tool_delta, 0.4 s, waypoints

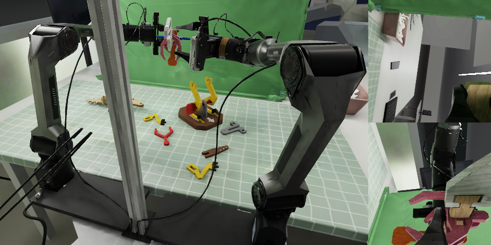R -12 167 709, -84 0 54, 6 -100 8, 66. L -34 193 908, 97 8 21, 7 -99 10, 24. Camera 531, 0 54 84, 100 0 0

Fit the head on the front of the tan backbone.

R502502485500501500499 L499501501499500499476
